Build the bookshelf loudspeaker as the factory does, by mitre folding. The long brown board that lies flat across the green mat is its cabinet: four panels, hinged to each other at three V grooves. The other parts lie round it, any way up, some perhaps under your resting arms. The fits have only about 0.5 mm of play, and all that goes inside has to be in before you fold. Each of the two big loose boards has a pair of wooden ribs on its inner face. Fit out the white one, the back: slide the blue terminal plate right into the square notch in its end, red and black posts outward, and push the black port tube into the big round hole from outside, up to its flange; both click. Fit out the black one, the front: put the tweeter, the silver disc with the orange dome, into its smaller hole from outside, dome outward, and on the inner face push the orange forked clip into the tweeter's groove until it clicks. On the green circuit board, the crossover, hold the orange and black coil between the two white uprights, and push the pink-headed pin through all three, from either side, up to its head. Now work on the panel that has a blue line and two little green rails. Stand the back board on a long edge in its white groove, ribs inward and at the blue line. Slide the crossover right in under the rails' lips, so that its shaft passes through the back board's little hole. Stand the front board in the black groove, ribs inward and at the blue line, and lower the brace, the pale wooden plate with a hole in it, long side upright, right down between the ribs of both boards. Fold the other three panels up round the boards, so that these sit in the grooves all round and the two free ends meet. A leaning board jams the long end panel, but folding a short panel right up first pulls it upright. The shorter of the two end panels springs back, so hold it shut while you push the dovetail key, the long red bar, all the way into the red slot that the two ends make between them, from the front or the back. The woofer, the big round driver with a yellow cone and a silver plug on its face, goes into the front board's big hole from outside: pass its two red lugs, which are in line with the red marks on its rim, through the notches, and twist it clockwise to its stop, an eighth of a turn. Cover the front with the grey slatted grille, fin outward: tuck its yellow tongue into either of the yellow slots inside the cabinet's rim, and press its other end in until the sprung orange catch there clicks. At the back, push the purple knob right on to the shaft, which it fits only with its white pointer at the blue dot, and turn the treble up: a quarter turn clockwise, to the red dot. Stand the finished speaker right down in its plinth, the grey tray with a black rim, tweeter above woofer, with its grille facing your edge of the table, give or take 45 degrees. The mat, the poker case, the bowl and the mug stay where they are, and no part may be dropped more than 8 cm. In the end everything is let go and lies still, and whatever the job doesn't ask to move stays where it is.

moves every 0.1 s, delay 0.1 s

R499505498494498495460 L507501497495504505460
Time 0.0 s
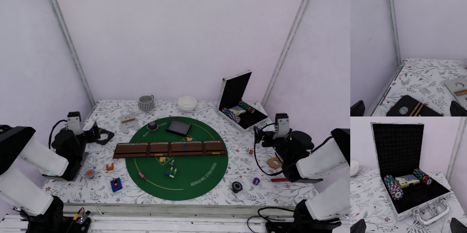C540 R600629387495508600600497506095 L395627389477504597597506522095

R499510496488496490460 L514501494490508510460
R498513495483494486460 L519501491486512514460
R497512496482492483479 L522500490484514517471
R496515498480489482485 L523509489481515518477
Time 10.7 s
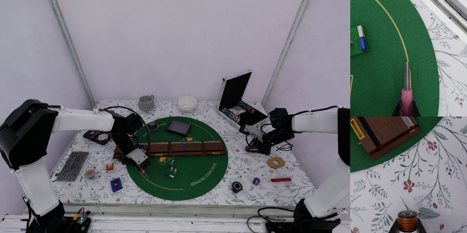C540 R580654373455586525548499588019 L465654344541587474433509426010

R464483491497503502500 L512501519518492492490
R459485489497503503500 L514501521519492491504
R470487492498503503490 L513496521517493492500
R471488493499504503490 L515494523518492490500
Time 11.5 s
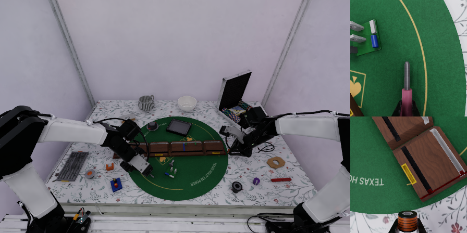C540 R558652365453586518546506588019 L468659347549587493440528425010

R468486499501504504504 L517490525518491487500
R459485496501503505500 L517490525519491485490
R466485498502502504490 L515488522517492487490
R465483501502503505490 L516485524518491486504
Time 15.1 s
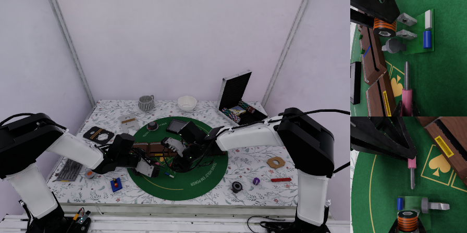C540 R495655349440580507543525587019 L477660358572562532469570435010

R498498501500500501504 L500498500501500500490
L500499500
R500500499499500500490 L500500500500500500504
hold
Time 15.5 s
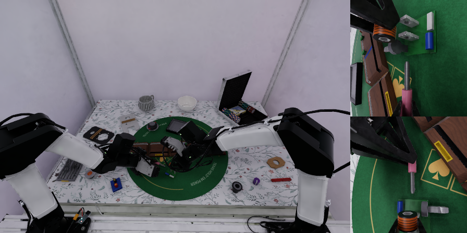C540 R495654350439579507543525587019 L478659358572561532469570436010

R500500499499500500504
L499501500500500500490
R506504500500500500490
R512507500501501500490 L499501500500500500504
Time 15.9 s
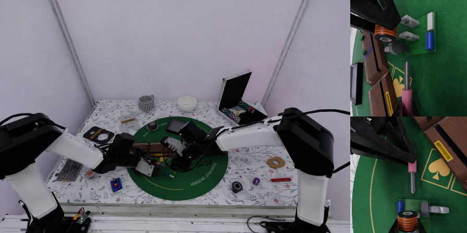C540 R495654349439579507543526587019 L478659358572561532469570436010

R512509500501501500504
R509505502
R508505503501501499490 L500501499500500500490
R511509501500502497490
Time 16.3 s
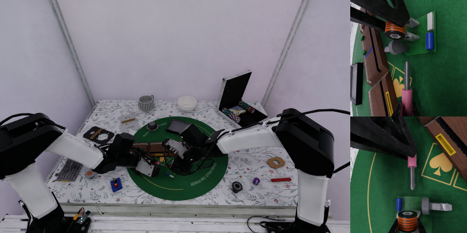C540 R495657348438578507542526587019 L478659358572561532469570436010

R513512500499502495504 L500501499500500500504
R516515499498502494500
R517515499498502493490
R518515499498502493490 L499501500500499500490
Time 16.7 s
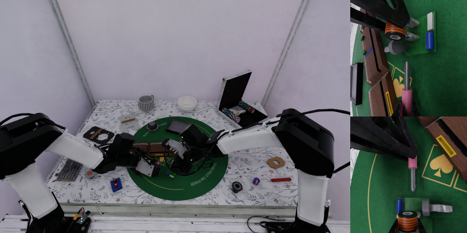C540 R495657349437578507542526587019 L478659358572561532469570436010

R518515498498502493504
R519515498498502493500 L499501500500499500504
R519515498498502493500
R520515498498502493490
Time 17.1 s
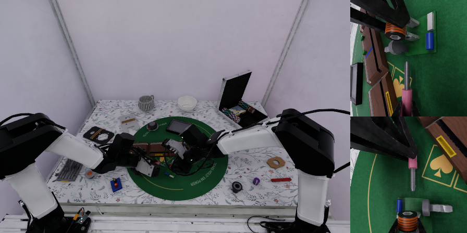C540 R495657349437577507542526587019 L478659358572561532469570436010

R521515497498502493490 L499501500500500500490
R521515496498502493504
R521516495497501491500 L499501500500500500504
R521516494496501490500
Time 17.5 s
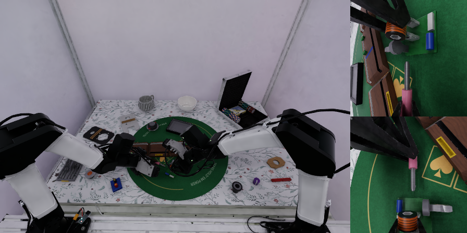C540 R495657349436576508542525587019 L478659358572561533469571436010

R519515494496501489490
R517514494496500489490 L500501500500500500490
R515514495496501489504
R514513496496500489500 L500501500500500501504
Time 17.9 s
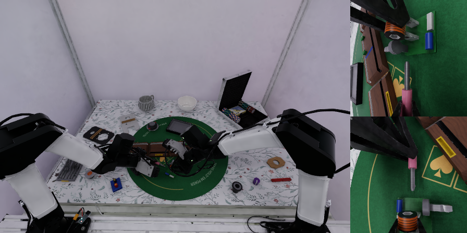C540 R495657348437577508542526587019 L478659358572561533470571436010

R513514497496500490500
R511514497497500491490
R511515497498500492490 L499502500499500501490
R511517497498500492504 L499501500
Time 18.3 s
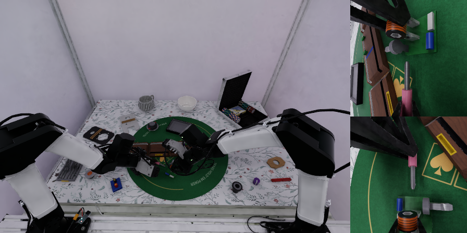C540 R496657348438578507542526587019 L478659358573561533470571436010

R511517498498500492500 L499501500499500501504
R511517498498500492500
R511517497498500492490
R511517498498500492490 L501500500500500500490
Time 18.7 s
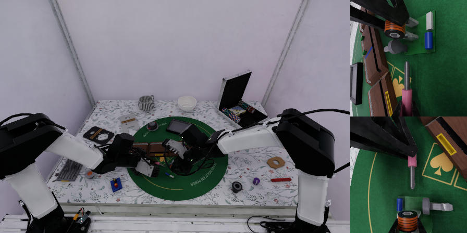C540 R496657348438578507542526587019 L477660358572561532469570436010

R511517498498500492504
R511517498498500492500 L501499501500500500504
R511517498498500492500 L501499502
R511517498498500492490 L501499502
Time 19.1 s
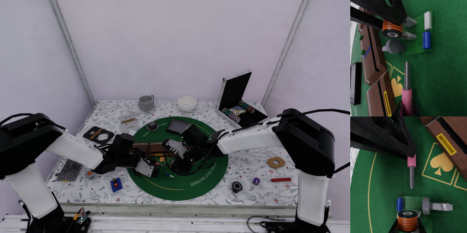C540 R496657348438578507542526587019 L477660357572562532469570435010

R511517497498500492490 L502498502501500499490
R511517498498500492504 L502498502
R511517498498500492500 L501498502501500499504
R511516497498500492500 L501498502
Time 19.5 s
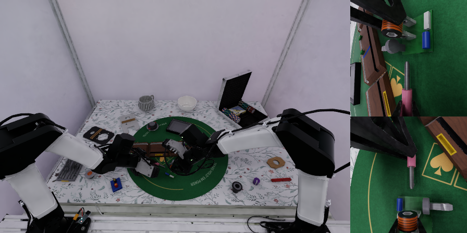C540 R496657348438578507542526587019 L477660357572562532469570435010

R511517498498500492490 L501498502
R511517497498500492490 L502498501501500499490
R511517497498500492504 L502499501
R511517497498500492500 L501499501501500499504
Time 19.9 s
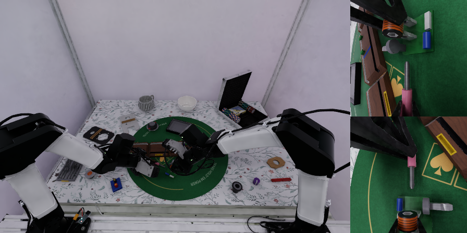C540 R496657348438578507542526587019 L477660358572562532469570436010

R511517497498500492500
R511517498498500492490
R511517498498500492490 L500500499500500500490
R511517497498500492504
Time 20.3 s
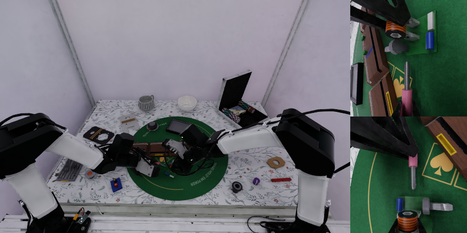C540 R496657348438578507542526587019 L478659358573561533470571436010

R511517497498500492500 L499501499499500501504
R511517497498500492500
R511517498498500492490
R511517498498500492490 L500501499499500501490
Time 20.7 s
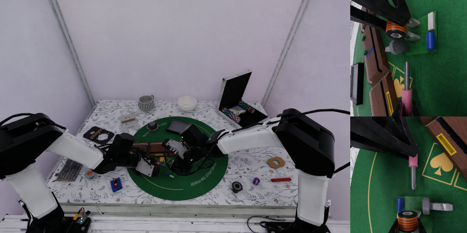C540 R496657348438578507542526587019 L478659358573561533470571436010

R511517497498500492504
R505505499499500496500 L499501499499500501504
R499493500500500501500
R501492500500500500490
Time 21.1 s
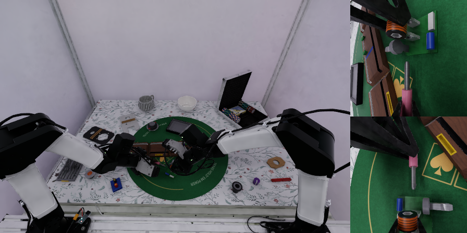C540 R496657348438578507542526587019 L478660358572561532469570436010

R502490500 L500500499500500500490
R504488500501501499504
R505486500 L500499501501500499504
R505489500
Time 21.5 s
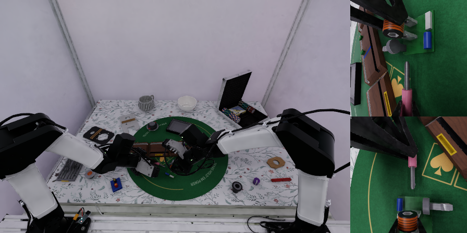C540 R496657348438578507542526587019 L478660358572562532469570436010

R505493500501501499490
R504494500 L501499500501500500490
R504494500501501499504
R504494500 L501499500501500499504
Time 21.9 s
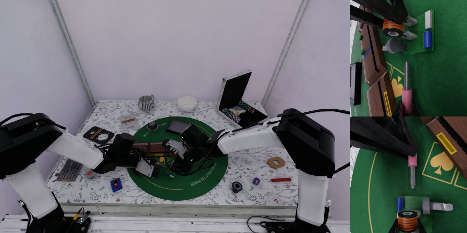C540 R496657348438578507542526587019 L477660358572562532469570436010

R504494500
R504494500501501499490
R504494501 L499500500500500500490
R504494500501501499504
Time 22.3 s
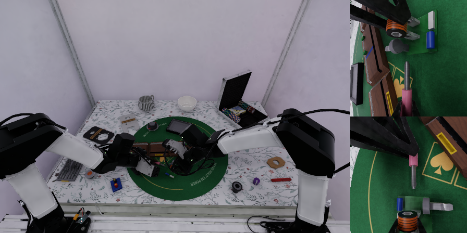C540 R496657348438578507542526587019 L478659358572561533470571436010

R504494501 L499502499499500501504
R503495501 L499502498
R501496501501501500490 L499502498
L499502499499500501490
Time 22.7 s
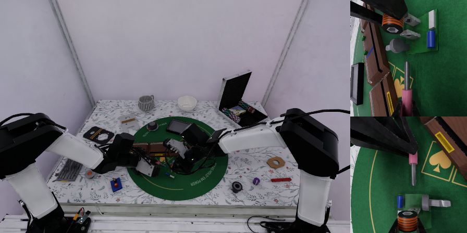C540 R497655348439579507543525587019 L478659358572561533470571436010

R500501501501500500504 L499502499
L499502499499500501504
L499502499
R499500500500500501490 L499502499
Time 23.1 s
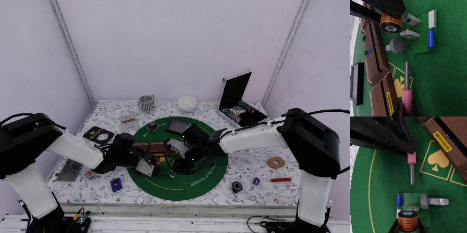C540 R497655348440579508544525586019 L478659358572561533469571436010

R498499500 L499501499500500500490
R498499500501500501504
R498498501 L500500500500500500504
R498498501
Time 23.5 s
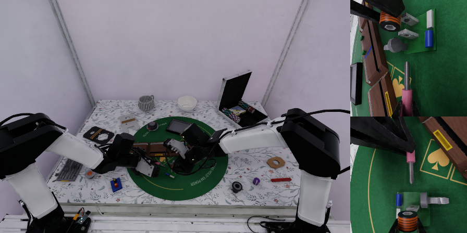C540 R498656348440580508544525586019 L478660358572561532469570436010

R498498501501500501490
R498498501 L500500500500500500490
R498498501500500501504
R499499501 L500500500500500500504
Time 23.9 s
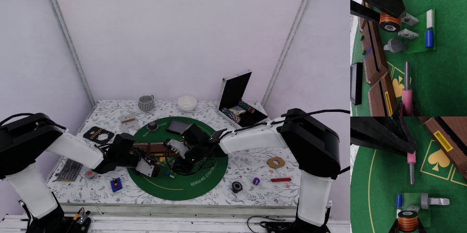C540 R497656348439579508544525586019 L478660358572561532469570436010

hold
R499499501500500500490
R502501503501500502490 L500500500500500500490
R504502505502500504504
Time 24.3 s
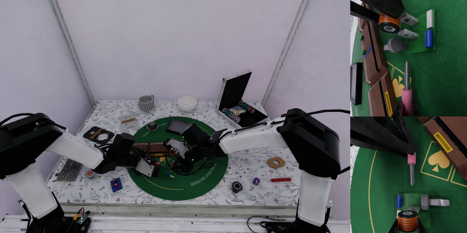C540 R497656348439579508544525587019 L478660358572561532469570436010

R504504504502500504500 L500500500500500500504
R503503504501500503490
R503507502
R505511501499500499504 L500500500500500500490
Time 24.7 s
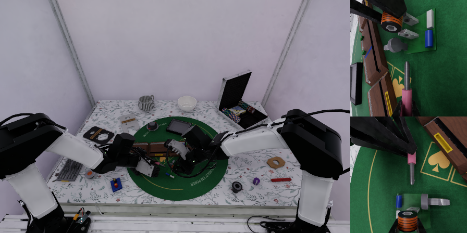C540 R497656348437577510543524587019 L478660358572561532469570436010

R507514500498500497500
R509517498497500496500 L500500500500500500504
R510516498496500496490
R511516498497500496490
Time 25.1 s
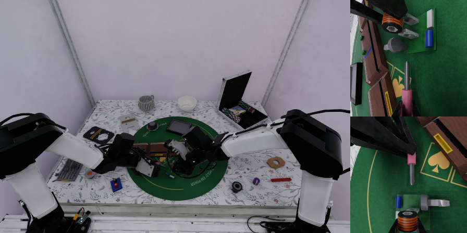C540 R497656348436576510543524587019 L478660358572561532469570436010

R512516498496500495504 L500500500500500500490
R511514498497500496500
R512514498497500496500 L500500500500500500504
R512514497497500496490
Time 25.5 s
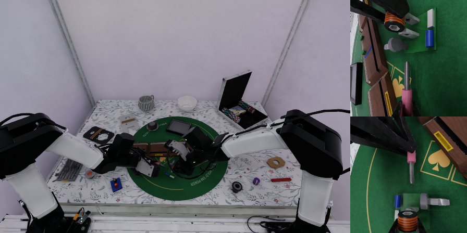C540 R497657348436576510543524587019 L478660358572561532469570436010

R513514497496500496490
R514514497496500495504 L500500500500500500490
R514515495495500494500
R514515494495499492500 L500500500500500500504
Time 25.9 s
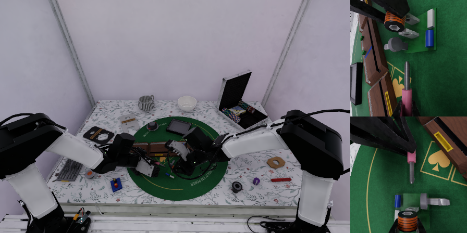C540 R497657348436576511543524587019 L478660358572561532469570436010

R511514494494499491490
R509513494494499490490
R508513496494499490504 L500500500500500500490
R507513499494499490500
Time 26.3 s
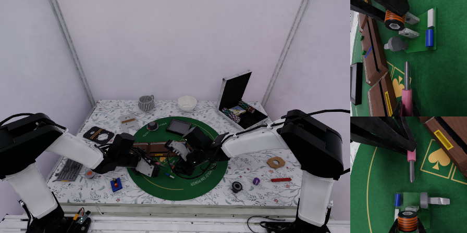C540 R498657347438578509543524587019 L478660358572561532469570436010

R504513500496499493500 L500500500500500500504
R502512501497499495490
R502514501498499496490
R502516501498499496504 L500500500500500500490
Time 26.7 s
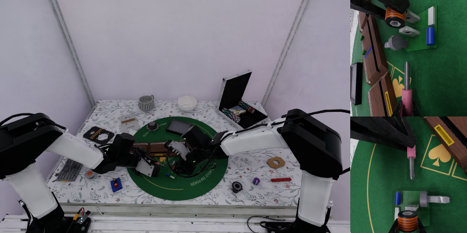C540 R498657347439579508544525586019 L478660358572561532469570436010

R502515501498499496500
R502515501498499496500 L500500500500500500504
R502513502498499497490
R501512502498499497490
